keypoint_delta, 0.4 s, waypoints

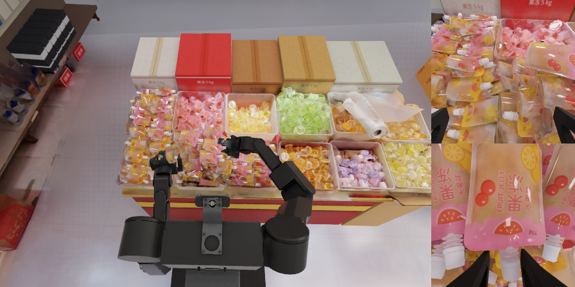R 16 1140 628, -62 72 30, 18 -25 95, 29. L -249 1083 557, 0 37 93, 100 -1 1, 99. Camera 1404, -2 87 50, 100 2 0

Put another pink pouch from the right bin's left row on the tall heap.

R522469491498501495500498504 L500500500495500500504500500
